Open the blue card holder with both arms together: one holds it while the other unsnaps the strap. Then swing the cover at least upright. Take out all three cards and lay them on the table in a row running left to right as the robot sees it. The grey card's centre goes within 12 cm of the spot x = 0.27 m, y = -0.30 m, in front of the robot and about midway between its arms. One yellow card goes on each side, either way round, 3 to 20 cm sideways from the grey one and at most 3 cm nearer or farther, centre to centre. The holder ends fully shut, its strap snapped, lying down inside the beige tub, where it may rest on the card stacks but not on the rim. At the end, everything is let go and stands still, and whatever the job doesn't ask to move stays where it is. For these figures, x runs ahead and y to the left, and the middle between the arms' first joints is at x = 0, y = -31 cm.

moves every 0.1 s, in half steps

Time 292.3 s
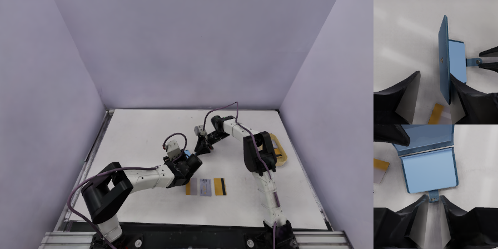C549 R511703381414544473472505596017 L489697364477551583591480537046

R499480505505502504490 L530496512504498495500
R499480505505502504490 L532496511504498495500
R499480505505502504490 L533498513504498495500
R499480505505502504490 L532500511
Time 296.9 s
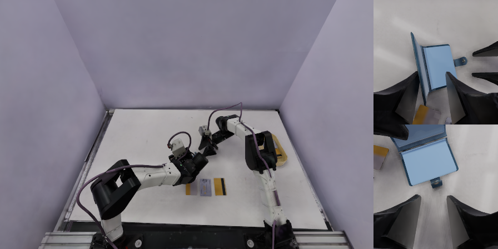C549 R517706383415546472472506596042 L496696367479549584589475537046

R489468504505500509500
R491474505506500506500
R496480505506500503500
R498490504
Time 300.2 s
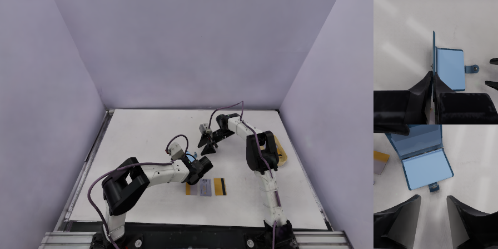C549 R516702383414543474472502596042 L492698364461549578579475555004

hold
hold
hold
hold
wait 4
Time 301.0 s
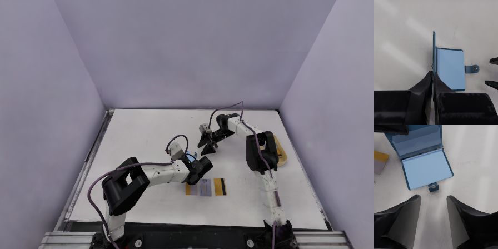C549 R516702384414543474472502596042 L492698364461549578579475555003

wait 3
L498498501494508506497
L495496503491512512497
L491494505485522523497
L488492507480528528497
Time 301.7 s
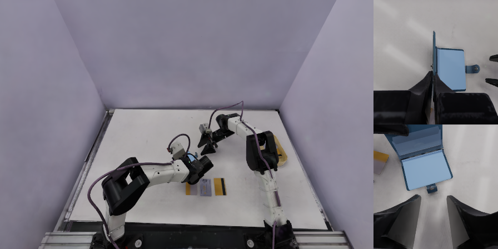C549 R516702384414543474472502596042 L492698365462548579583480552003

L482492508476532535497
L476494507477534539497
L475494505479536543497
L479496503480536544497
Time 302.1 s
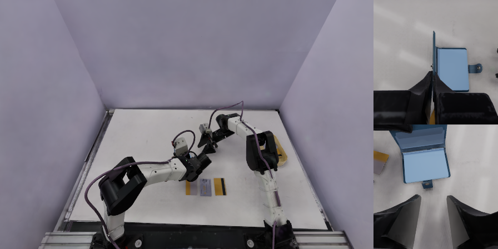C549 R516702384414543474472502596042 L491697366466550580592499540003

L479498503481538546497
L479498503484536547497
L476500503484536547497
L475502501486536548497
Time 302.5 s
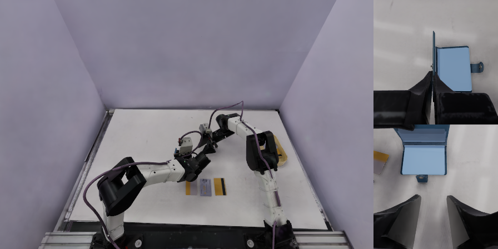C549 R516702384414543474472502596042 L489697367469549582595520524003

L475504501488536547497
L474504499489536548497
L476506498491532545497
L477510497493530544497
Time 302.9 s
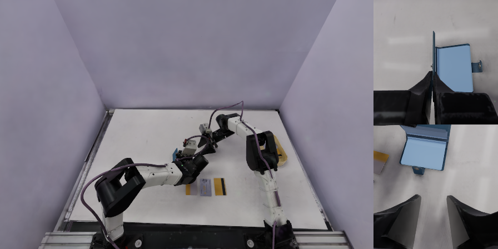C549 R516702384414543474472502596042 L487698367473546585593537510003

L479510496495526538497
L481510495495524535497
L483508494495516526497
L485506495495510519497
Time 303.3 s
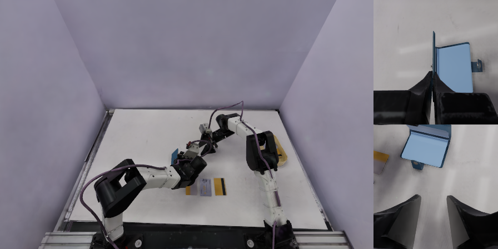C549 R516702384414543474472502596042 L486699367476543587587550500003

L487506494495506512497
L488504495496504509497
L490504494497504506497
L490504494499502505497
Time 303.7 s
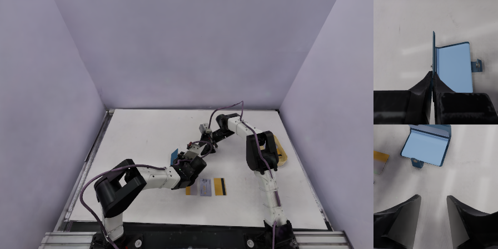C549 R516702384414543474472502596042 L486699367476543587585552498003

L490504494
L492504495
L492504495
L494504497
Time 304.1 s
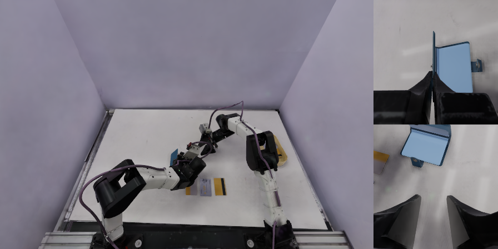C549 R516702384414543474472502596042 L485699367476542587585553497003

L494504497
L495502496
L496502498
L496502498
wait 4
L502502499498500501514
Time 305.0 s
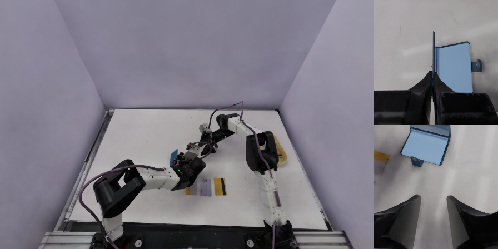C549 R516702384414543474472502596042 L485699367476542587585553497003

L504502500498498501513
L510504497499498491528
L522502498503498477517
L533498501505500458527
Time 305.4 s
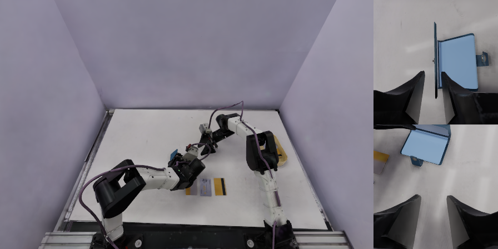C549 R516702384414543474472502596042 L483701364474546585583556496033

L539494500506500443516
L545482501507500433522
L555466511511498424512
L552460518512498418510
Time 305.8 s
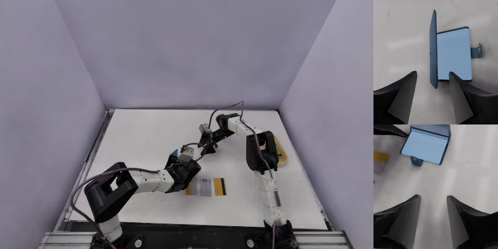C549 R516702384414543474472502596042 L483703361481551584591542495057

L549462520512498418500
L542462520511500419500
L545460522511500417500
R498498489500506500494 L548460523512502418495
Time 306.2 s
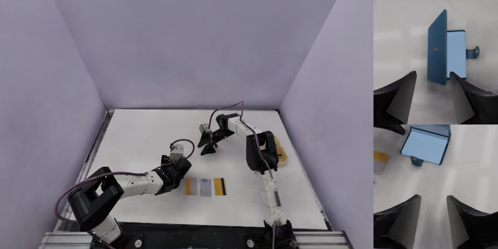C549 R516702384414543474472502596042 L482702360493556583599516498059

R497498479500510500494 L551460523513502420495
R495496468500514500490 L556464525514502429493
R492478475508516502493 L562464526514502436500
R484464484515518503489 L565464527514504445494
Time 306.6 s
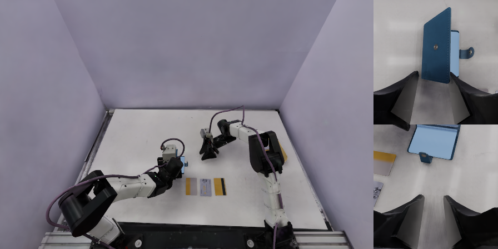C549 R518705377413543477479510597030 L483703360506557582600490500051

R477464485516518504493 L562466526515504451500
R474474483515518503490 L557472527515502459495
R472482484514518504493 L555478526515502463500
R471488487513518502489 L555486526514502469500
